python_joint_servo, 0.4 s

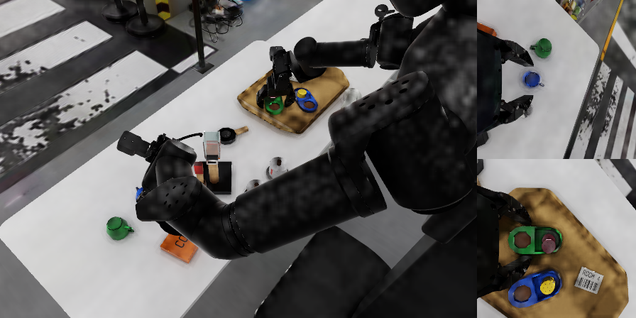R joints -38 -26 39 -52 -104 23 -60, 507 -319 6, 17 -18 -97, -74 -68 0, 83. L joints -52 36 -75 -70 110 11 54, 565 275 67, 45 21 -87, 43 -90 0, 78. Camera 5 535 918, 38 -48 -79, -78 -62 0
right.servo_j([-0.657, -0.445, 0.680, -0.902, -1.817, 0.395, -1.047])
right.gripper.move(0.083)
left.servo_j([-0.906, 0.635, -1.312, -1.216, 1.918, 0.193, 0.942])
left.gripper.move(0.078)

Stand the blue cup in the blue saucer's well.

right.gripper.move(0.084)
left.servo_j([-0.910, 0.549, -1.330, -1.027, 1.905, 0.196, 0.846])
left.gripper.move(0.079)
